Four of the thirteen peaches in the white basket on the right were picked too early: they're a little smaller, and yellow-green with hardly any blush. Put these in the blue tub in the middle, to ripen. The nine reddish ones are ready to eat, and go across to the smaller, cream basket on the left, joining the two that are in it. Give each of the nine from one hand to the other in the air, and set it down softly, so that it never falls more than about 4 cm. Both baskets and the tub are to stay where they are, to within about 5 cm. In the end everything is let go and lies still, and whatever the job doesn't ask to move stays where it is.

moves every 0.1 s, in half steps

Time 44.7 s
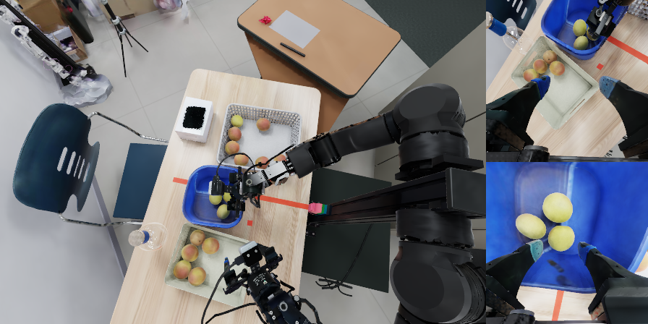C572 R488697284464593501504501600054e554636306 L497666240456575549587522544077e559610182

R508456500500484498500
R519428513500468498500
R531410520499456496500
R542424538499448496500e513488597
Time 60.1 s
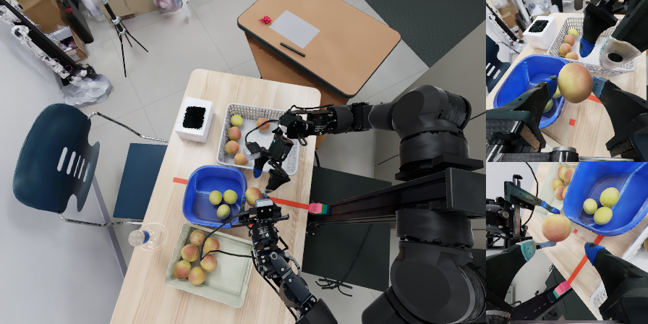C572 R513665288462564433468559574076e584642334 L507668277481551584598513515052e549626194

R519518604546472497492 L443520401458488504490
R517526607548472496492 L445520399456488505490
R518536609550472494495 L447520398456488503490
R518540609549472492500 L449520398456488503490
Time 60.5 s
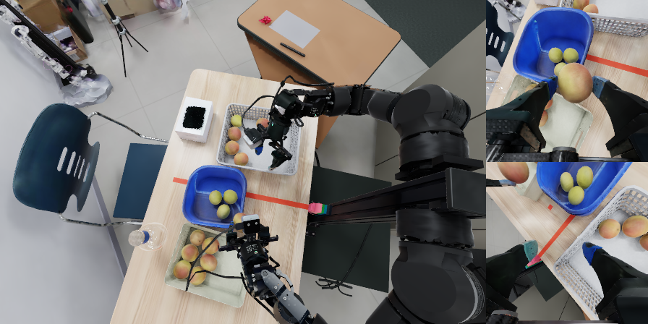C572 R517669308476583450451534580069e581635344 L497673258475574563597519517052e548620191

R516540609547472493500e489452545 L451520400454488505490e488468492
R516540609548472494500e490452543 L453520399454490503490e485472497
R516542611550472494500 L451518400454490503490
R515542607547472493500 L447516400454488505490
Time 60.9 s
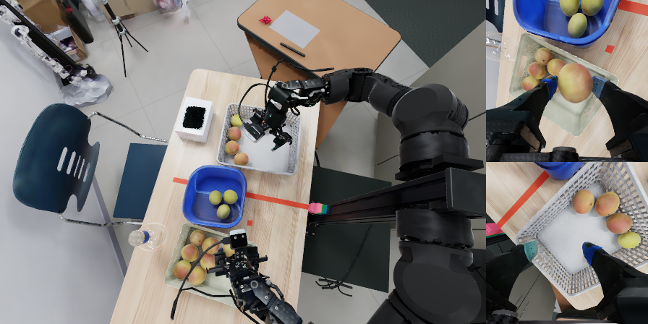C572 R519677328486596476434510575069e579628350 L489679238471590534595525516052e545616191

R515542607545474493500 L454520403454490505490
R516542611548474494500e498472519 L459522406454490503490
R516540601544476493500e498472519 L463520416460490502490
R517534595542478494500 L465516429466492503490
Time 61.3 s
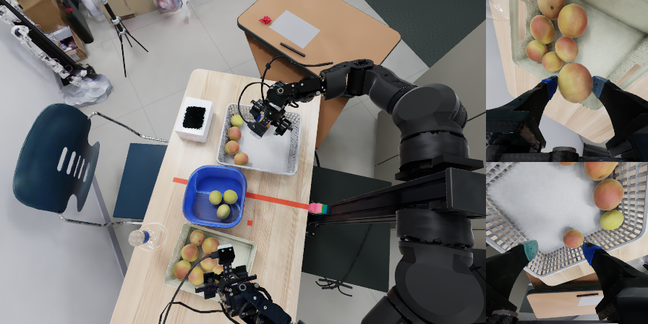C572 R521685348491600504420490560069e578624353 L482684220468595503594531514052e542616193

R512524569530484496500 L474510452476496501490
R512516549519490494500 L483506467482498502490
R509510527509496496500e498486509 L489500484490498502490
R506502519 L495498493
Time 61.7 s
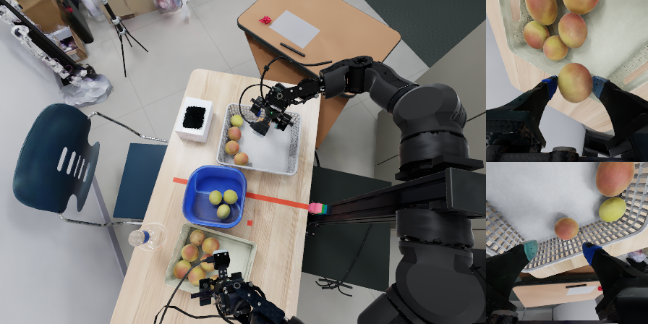C572 R522688354492599514416486552069e578622353 L479685215468595493594533512052e540617195

R503498514 L495496497
R502498512 L497498496
R502498512 L497498496
R504500511 L497498496
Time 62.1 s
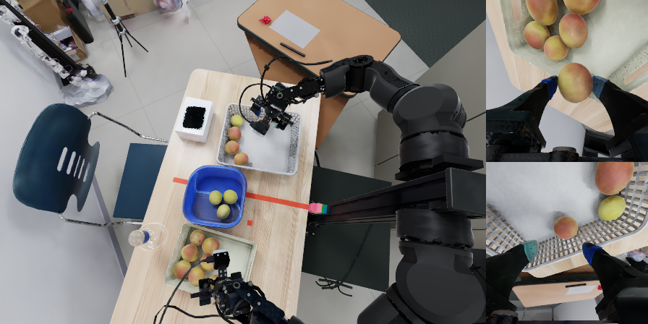C572 R522687355492599514416486552069e578622354 L479685215468594493594533512052e540617195

R504500509 L497498496
R501500506
R501500504
hold
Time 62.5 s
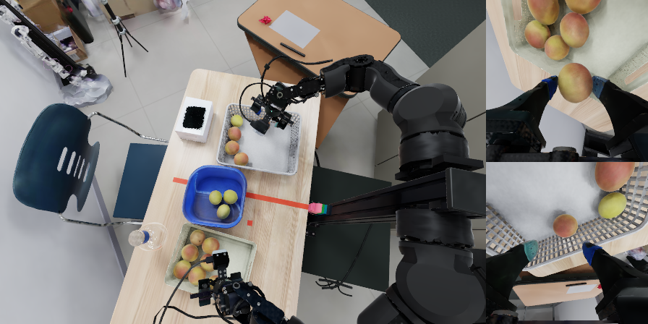C572 R523687356492599515416486553069e578622354 L479685214468594492594533512052e540617196

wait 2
R493518505 L498518498
R486536513 L493538497
R489560508 L494558501
R494572509 L497570505
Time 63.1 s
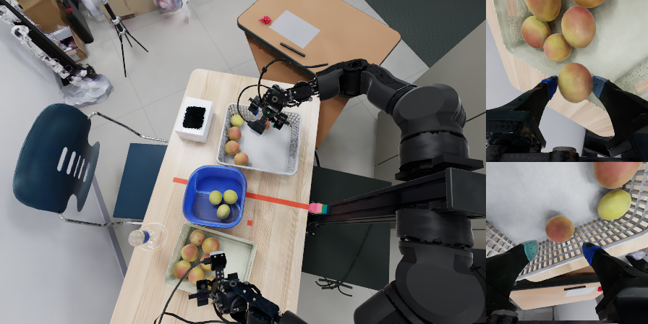C572 R520695359492598516416484553069e574624351 L476692213466594491593535513052e538620199

R499568506 L497564507
R503558505e470506482 L499554506
R500540502e473498489 L500538508e500528529
R497522505 L501526506e502524520
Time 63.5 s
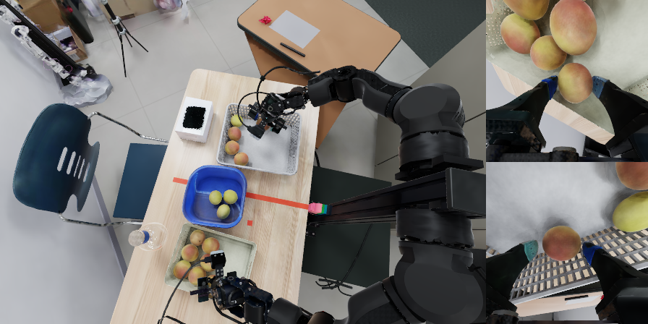C572 R521706360493599515416486553069e570626348 L475701212467594491593534512052e537624205

R496512503500502500460 L506518509504500497514
R500508502500502500460 L507512507504500497511
R500504500500500500463 L505506505504500497508
R500502498500500500467 L505506505
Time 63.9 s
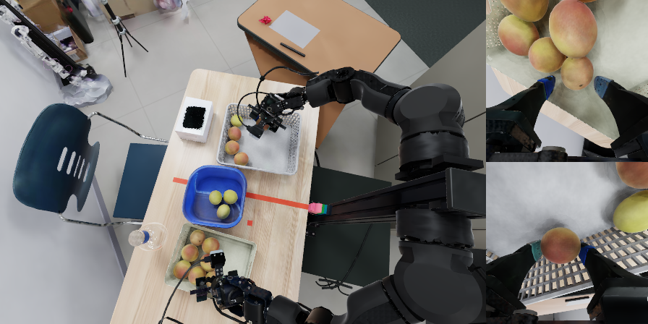C572 R520707360493599515417486553051e569626348 L475702212467594491593534513061e537625205

R496492480492506502468 L512496520510504498500
R494482460484512501468 L521486535518506498500
R487466423468520504490 L535468550528506498500
R485454405460526506490 L546456556536506497500
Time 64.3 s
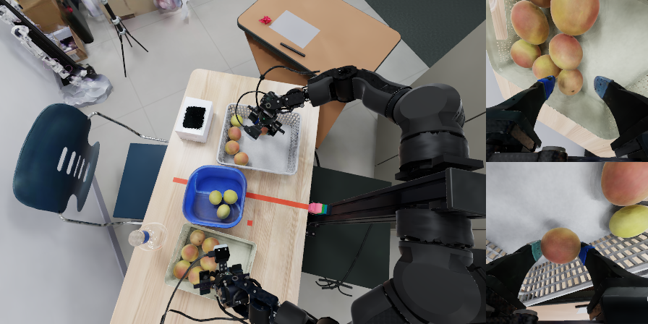C572 R519702350493600502424493565051e570625348 L479697222467594507594532514061e540624200

R483446393455526507490 L554450565542508498500
R485446393455528507490e513490514 L556448566544508497500
R485444393455528507490e512492510 L557448568544510497516
R487446394456526505490 L553446571544510497516
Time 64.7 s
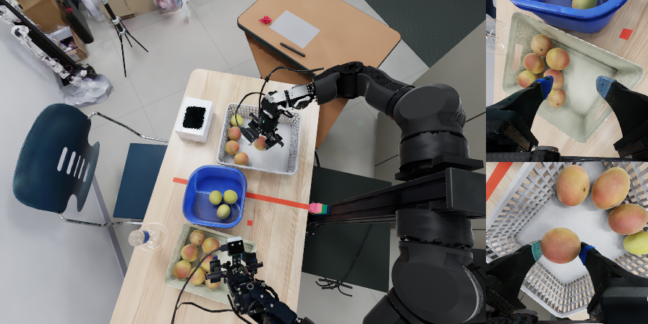C572 R516691329486595472440514578051e573625350 L489686237469587539595526516071e547620192

R482442391454528505490 L553446571544508497509e521472471
R487444393454528505490 L553444573544508497500e518474476
R489444392454528505490 L557446570542512496500
R487442393452530506490 L551440573547510499500
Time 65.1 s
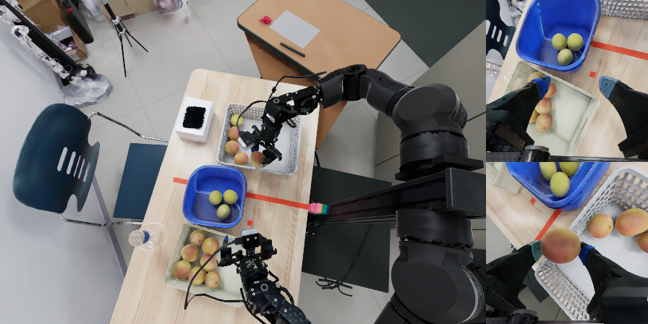C572 R512681309473582449457538582051e576627349 L499674253474570567596520517076e550617188

R486440391453528507490e525544471 L554444575546508497500
R485440387453528507490e526556456 L556448574544510495500
R489444392454526505490 L548454566540510496500
R491448406458524504490 L542458557534506497500
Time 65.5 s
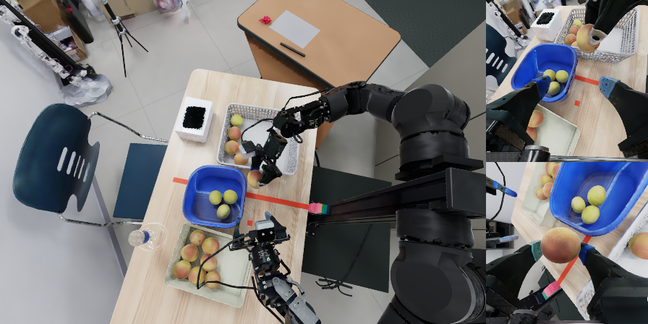C572 R510672291460565435470558576051e580635344 L507664265478550584598515516076e552618187

R493460434471516506490 L531470543524504497500
R496470452480510504490e518536456 L525480532518506496500
R495482476488506502490e513528465 L511490516510502498500
R499488486492502502490 L505496507
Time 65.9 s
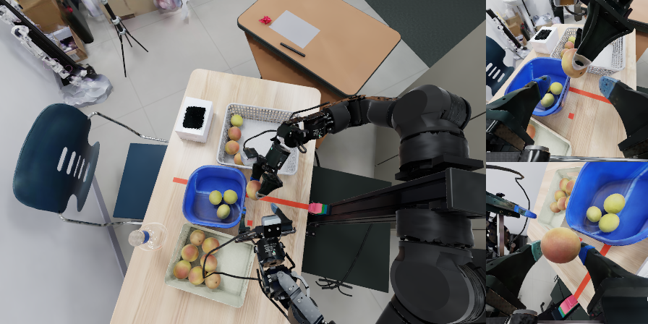C572 R508667281453554431476568569051e582641337 L511660271481540590598513515076e553619187

R501494496 L503498504
R500494498
R502494498
R500494498
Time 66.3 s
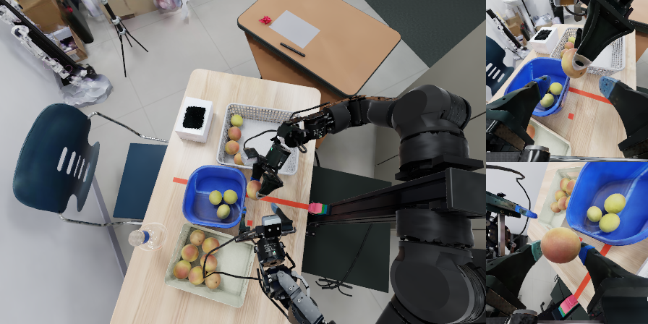C572 R508666281453554430475568569051e582641337 L511660271481540590598512515076e553619188

hold
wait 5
L498506519
L495512538
L495518554
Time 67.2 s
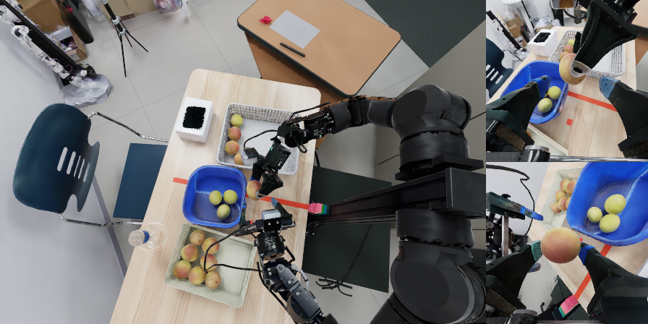C572 R508666281453554430475568569051e582641336 L511661276481538590598511516076e551622190

Re507512482 L491520557
Re508514478 L493516546500502500492
L496510531500502500492
L495508513498500500460
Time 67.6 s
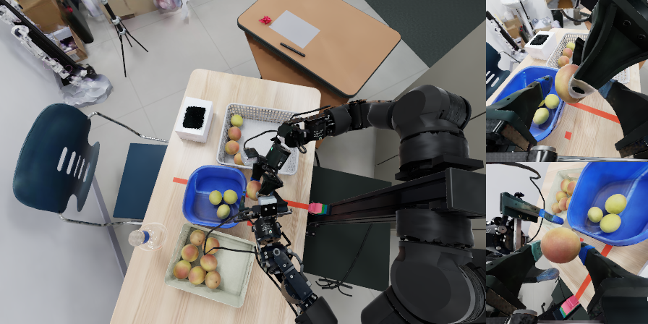C572 R508666280453553430476568569051e583642334 L510663284482537591598510516070e548627195

L497506505498500500460
L500506502498502500461
Re504508487 L504506501498502500466
R502498502500500500526e505508485 L504506499498502500466
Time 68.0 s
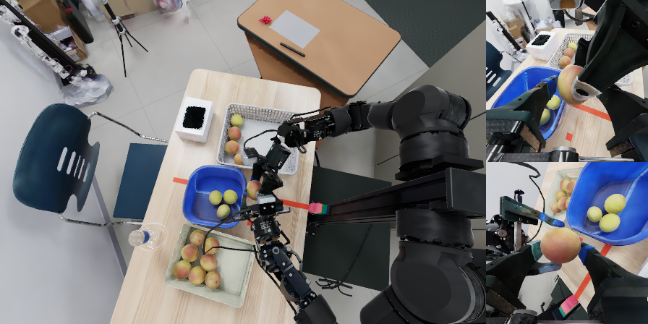C572 R508666281453554430476568569053e584643334 L509663285480537591598511517052e548627196

R502498502498500500526 L504506499498502500466
R507492517503506495520 L492510481486502503490
R515492532508514490500 L479512465478500504490
R508502560517528484500 L462518440464500511490
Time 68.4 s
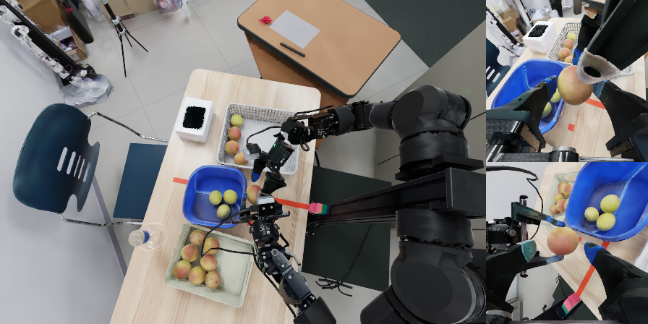C572 R509664284449557435483567572075e585643334 L508667281482548586598513513052e547626195

R500516582524538477500 L452524422452500516490
R487530590526542476493e502500502 L446528415445498519490
R479538590526542476493e491504494 L448528415445500519490
R472546585524544475500 L455528417444500517490
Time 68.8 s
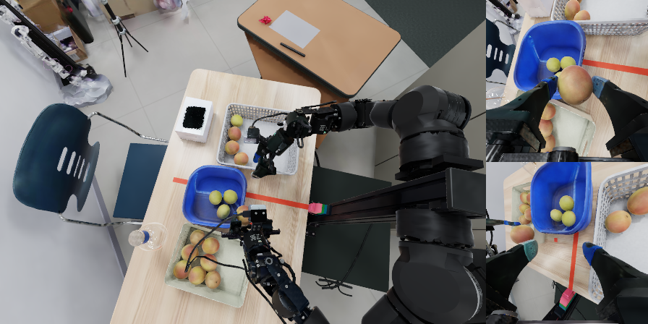C572 R507670302445575463516552584069e585642335 L500673265476574563596528504052e545621193

R468550584524544475500 L453530418443500520490
R466554584524542477500 L455530419443500520490
R467558582524542475500 L458532421444500517490
R470554575522540475500e449506461 L464528432448500515490
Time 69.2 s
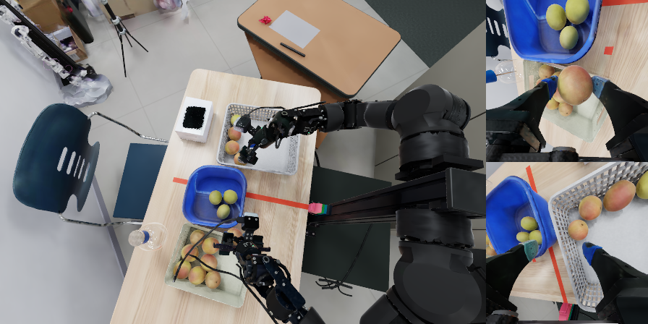C572 R500680319451587494548532582069e577641333 L492681248466590528592538490052e543619194

R471548567520536480500e448506453 L467526439452500514490
R482538542509526484500 L474518460467502511490
R490526531506518489500 L482512473479502508490
R494512520505510493500 L489504486489500504490
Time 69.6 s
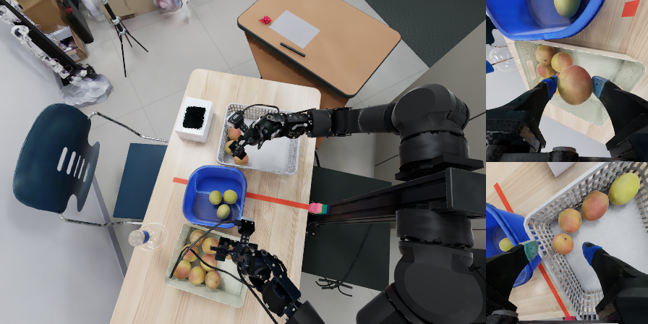C572 R496686327459591508562521575069e570642328 L488685240461592509590540481052e541620196

R499506506501504496500e493504483 L493498495e503508504
R502504502e499506484 L494496499e504508501
R505506497 L496498499
R508508498
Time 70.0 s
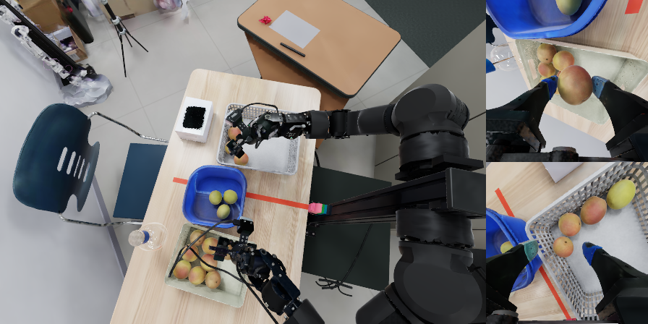C572 R494685328459591510563521575069e569642326 L488685240461592508590540481052e541621197

R508508498
R506506499
R504504501
hold
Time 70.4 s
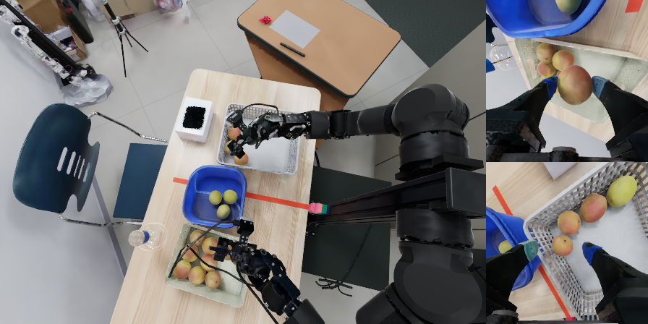C572 R495686327460591509563520575069e569642326 L488685240461592508590540481052e541621197

hold
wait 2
R495520503 L498518502505506497490
R487542509 L496536503511514494490
R482560514 L498554502516520489490
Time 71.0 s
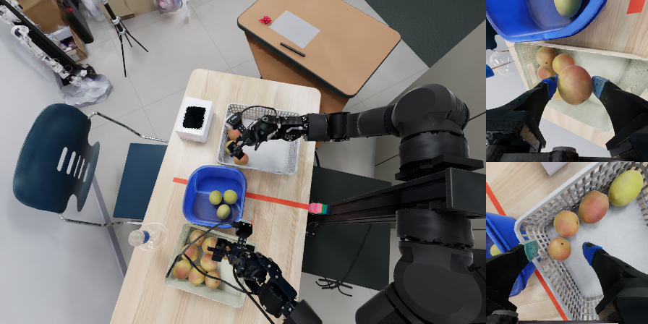C572 R494692329461591509563520575069e568642324 L486689240463592516589540477052e541621198

R479566516e471496467 L501564504518522486490
R480556514e466492472 L498556502514518487490
R484548509 L499546504512516489490
R487530509 L495528507511512494490e496520523
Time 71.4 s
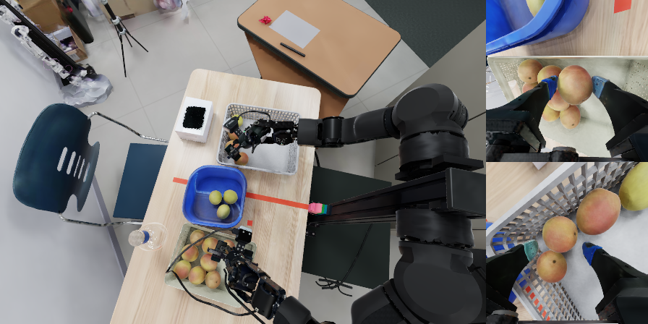C572 R492704331461592509564519575069e563641320 L487700240474592529589534469052e539624202

R489516506 L493514507507508496490e500518518
R490506502500502502460 L500508510505502497514
R490500502500502502460 L504506507504502497511
R493496504500500502463 L503504505502500500508
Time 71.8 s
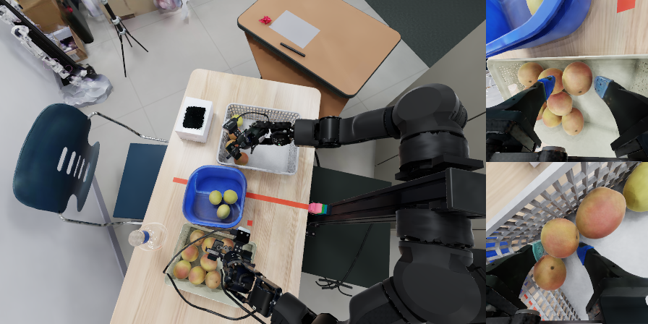C572 R491706331462592509564519574049e561640319 L486701241476592532588534468061e538626204

R495496503500500502470
R495496503500500502471
R495496503500500502471
R495496503
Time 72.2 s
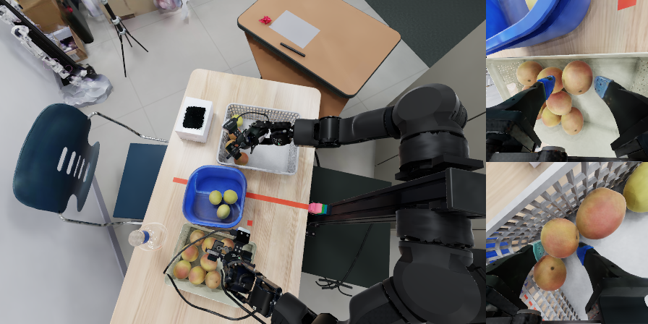C572 R491706332461592509564519574048e561640319 L486701240475592531588534468061e539626203

R496496503
R496496503
R498498500
R498498500
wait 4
R505476493495494503490 L512480498507498496500
R511452485491486508490 L524462495515496495500
R522424467487474517490 L539432490527492491516
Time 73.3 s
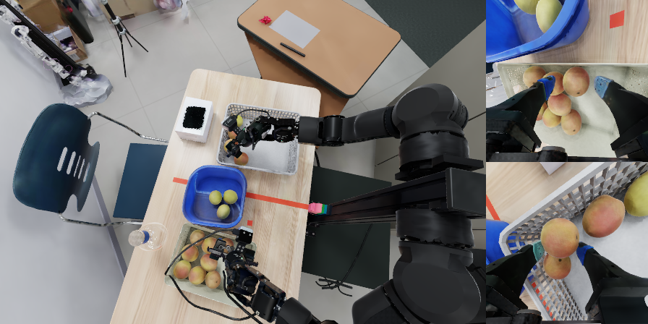C572 R491698329456590502558527577048e565642321 L489696243477589540589535472065e541624199

R538414443482464520490 L553414487534488487516
R542416422478458523490 L553406502540486486509
R540422414478458525490 L556412515542486484500
R543434408476458523490 L554422536544488483500
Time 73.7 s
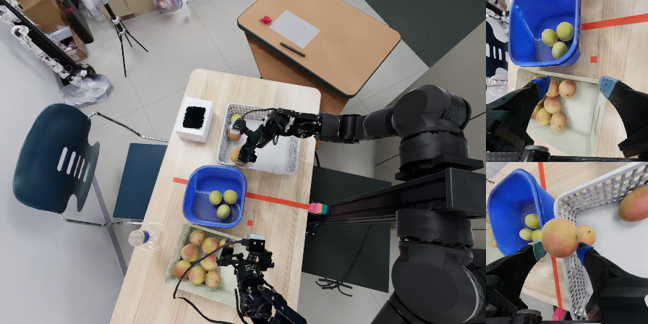C572 R498682313446580473528547584048e579646324 L499677247481575563595531491077e549617189

R543440402476458523490 L549428551545488483500
R545446401478458523490 L544438567547488482500
R545450397476456523490 L542444577547488482500e505494495
R542458402477460519490e524508477 L537458574542490484500e498502502
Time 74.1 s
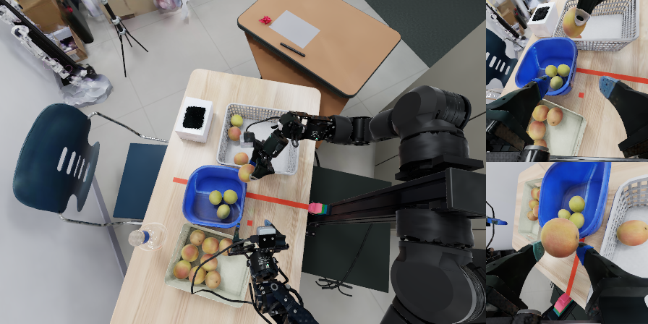C572 R506671294447564445494562578048e586647323 L508665262482552583598520509077e553616186

R539464409479464516490e518508476 L532464569534494485500
R529472429484474513490 L517470552527494491500
R522482455489482508490 L518482539519498492500
R513492475495492503490 L507492517509498496500
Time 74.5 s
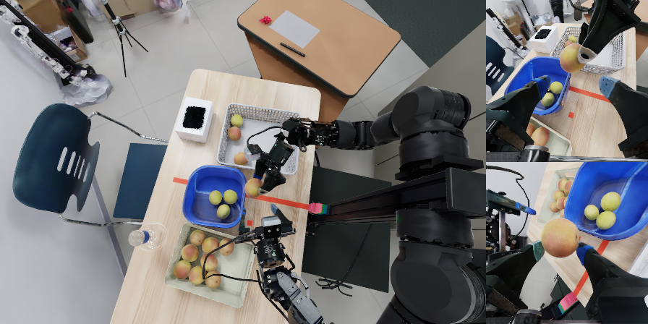C572 R510666283452554431477568570048e588648320 L511660270481540590598512515077e552618187

R508498488 L504496507
R505502493
R505502493
R505502493
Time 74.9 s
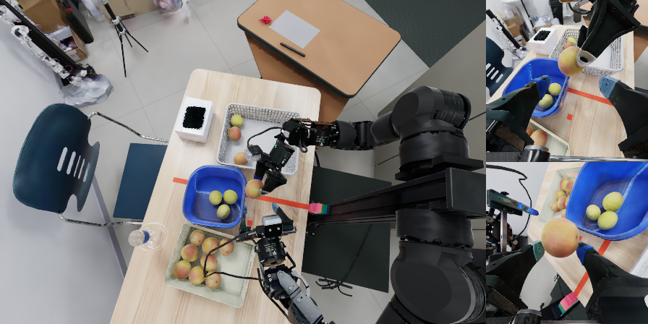C572 R511666282452554431475568569048e588648320 L512660271482539590598511515077e552618187

R505502493
R503500495
hold
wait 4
L496506519
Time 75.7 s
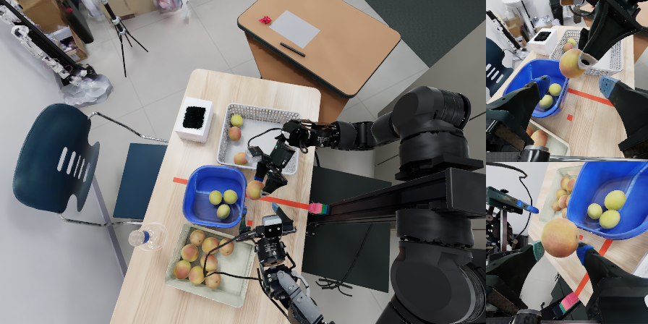C572 R511666282452554430475568569048e588648320 L511660272482538591598511515077e552619188

L491510538
L490516553
L489516559
L493514546498502500492
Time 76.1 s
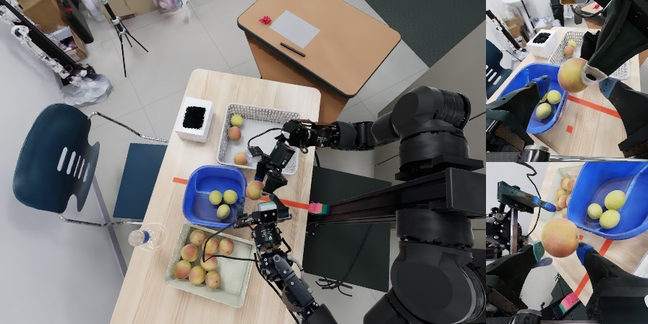C572 R511666282452554430475568569048e588648320 L510662281481538591598510516075e548624193

L496510533498502500492
L495506515498500502460
L499506506498500502460
L498504500498500500461
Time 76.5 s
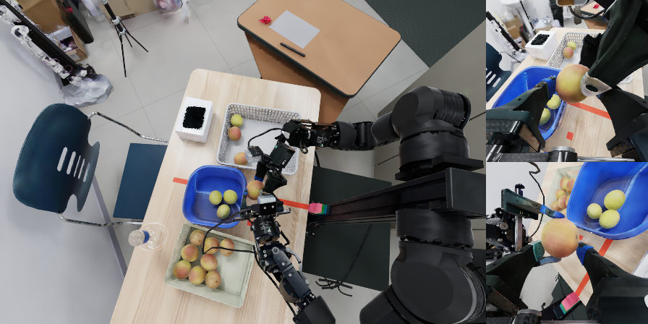C572 R511666282452554431476568569048e588648320 L509663284481538591598512515052e547626196

L498504500500500500465
R502500502500498500526 L498504500500500500466
R502498502500498500526 L498504498498500498466
R507492513505494505520 L488506482489496496490
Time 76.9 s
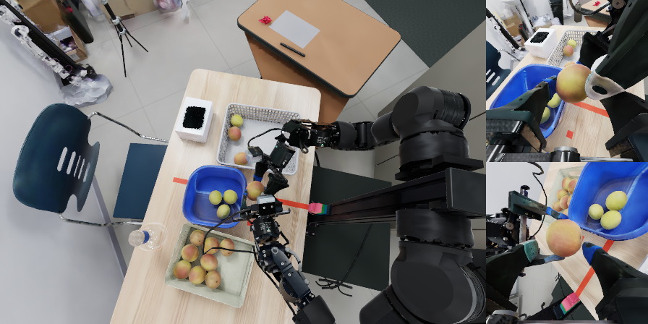C572 R512665281453553429474568568070e588648321 L509665284481541589598511516050e547626196

R511490526512490508500 L479506467481492498490
R512498549525482513500 L465514440464486495490
R507508564532476518500 L460518422454482493490
R494520573537474521500e486474564 L456518413449480492490
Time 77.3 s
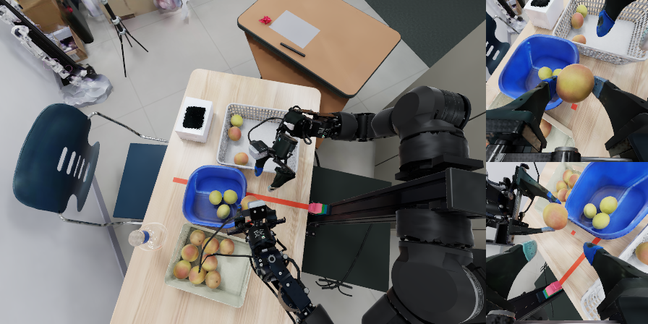C572 R514665287457558430458556572072e589647326 L504670274478561576597509521050e546622193

R486530574537472521500e482472561 L458518413449480492490
R484542573539470521500 L460518414447480492490
R482546571539472521500 L463520416447478492490
R479550569539474521500 L465522419447478492490e481504516
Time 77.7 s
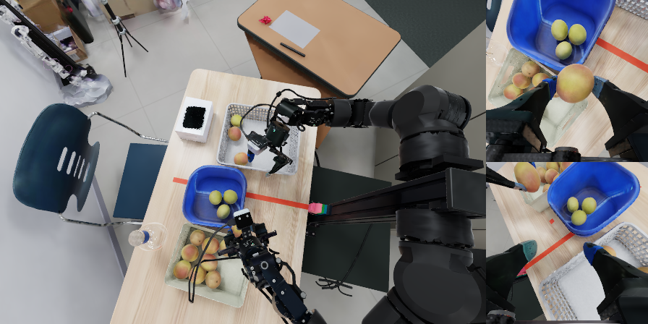C572 R511672302461568439432523569072e584641337 L497676253474589538593513533050e543618193

R477550570537474521500e476452562 L466524421447480490490e476510525
R475552568536472519500e464422587 L467524427449480490490
R477556580543472520500 L466526423445480491490
R478550572538476519500 L469524429449482492490
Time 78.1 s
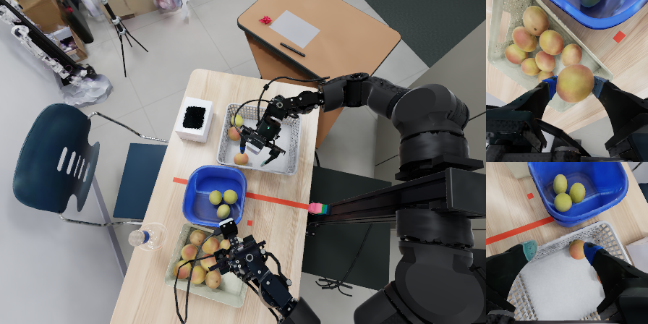C572 R506681312461575447418498557072e579631348 L492681238479598502590518541050e539620198

R480544563532478516500 L471522438453484491490
R483530548523486512500 L477514456466488495490
R487520539518494507500 L482508473479494496490
R491508524509498504500 L491502487490498500490e497512515
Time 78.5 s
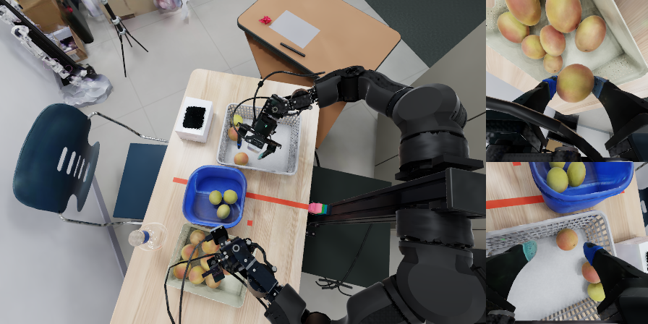C572 R504687320461580454412482544072e575627349 L488685228485596476587524544050e534621205

R493502516e493486507 L495498495e501510506
R496500509e493486507
R495500513
R495498515
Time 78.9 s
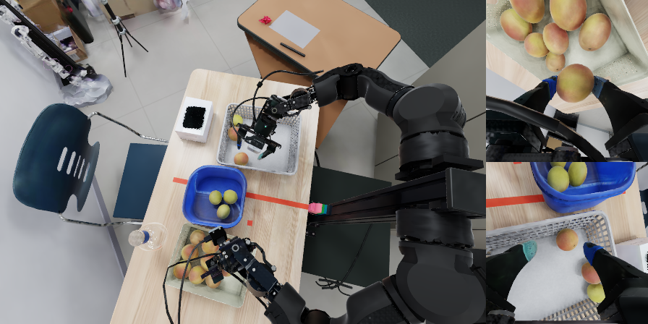C572 R504688320461580454411482543072e573625350 L487685228485596475586525544050e534622206

R495498513
R496500511
R497498507
R497498505
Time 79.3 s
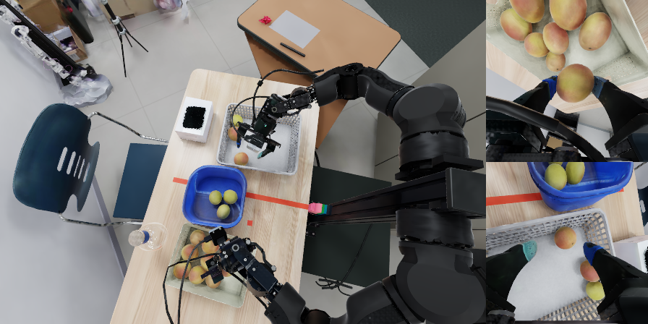C572 R503688321460580455412481544072e573625350 L487685228485596475586525544050e534622206

hold
hold
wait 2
R493522497 L496518499
R487542495 L493538497
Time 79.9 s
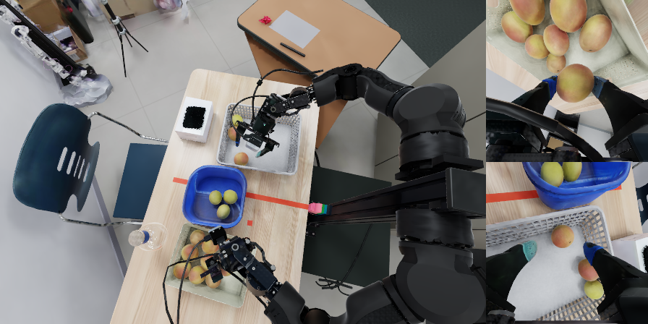C572 R502690322459580456413480544072e572626349 L486687228484595475586526543050e534623207

R484564489 L495560493
R477572488 L496570491
R480566492 L496564493
R485556495 L497552495e505530536
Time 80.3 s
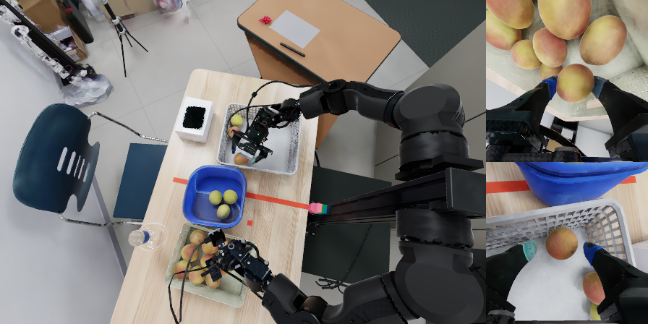C572 R498702320459579455412480544072e564630340 L485698226484595474587526543050e534627212

R490538500 L498534498e506524527
R494524499 L502526502
R496512499502500500460 L500516502502500498514
R499506496500500500460 L498508498500500500513
